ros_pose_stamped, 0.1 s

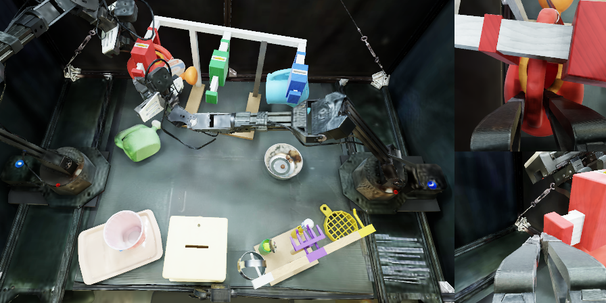R 198 248 239, 62 78 0, 78 -62 0, 0. L 335 265 229, 17 -56 -81, -98 -4 -17, 15. Camera -317 -1 840, 45 -1 -89, 2 -100 2
right_pose: {position: {x: 0.1980, y: 0.2480, z: 0.2392}, orientation: {x: -0.637, y: -0.310, z: -0.636, w: 0.306}}
right_gripper: {position: 0.0000}
left_pose: {position: {x: 0.3351, y: 0.2651, z: 0.2288}, orientation: {x: 0.669, y: -0.677, z: 0.272, w: 0.146}}
left_gripper: {position: 0.0148}

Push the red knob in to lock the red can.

right_pose: {position: {x: 0.2193, y: 0.2406, z: 0.2422}, orientation: {x: -0.641, y: -0.297, z: -0.642, w: 0.297}}
left_pose: {position: {x: 0.3350, y: 0.2652, z: 0.2290}, orientation: {x: 0.668, y: -0.677, z: 0.272, w: 0.145}}
left_gripper: {position: 0.0000}
